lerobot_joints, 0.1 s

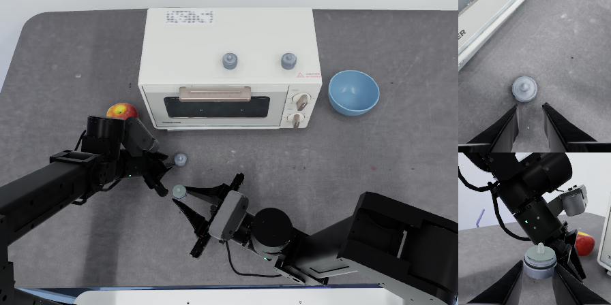R joints 62 113 33 80 2 -2, 232 107 135, 51 86 -1, 86 -51 1, 25. L joints -11 93 45 -9 26 35, 341 158 50, 38 -53 -76, -81 -59 0, 22. Camera 5 23 779, 44 0 -90, -2 -100 -1
{"right_j1.pos": 61.9, "right_j2.pos": 112.9, "right_j3.pos": 33.2, "right_j4.pos": 79.7, "right_j5.pos": 1.7, "right_j6.pos": -1.8, "right_grip.pos": 28, "left_j1.pos": -11.4, "left_j2.pos": 92.9, "left_j3.pos": 44.6, "left_j4.pos": -8.7, "left_j5.pos": 25.6, "left_j6.pos": 35.5, "left_grip.pos": 24}

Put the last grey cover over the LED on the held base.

{"right_j1.pos": 61.9, "right_j2.pos": 112.9, "right_j3.pos": 33.2, "right_j4.pos": 79.7, "right_j5.pos": 1.7, "right_j6.pos": -1.8, "right_grip.pos": 0, "left_j1.pos": -11.3, "left_j2.pos": 96.3, "left_j3.pos": 46.7, "left_j4.pos": -7.2, "left_j5.pos": 26.8, "left_j6.pos": 36.8, "left_grip.pos": 23}
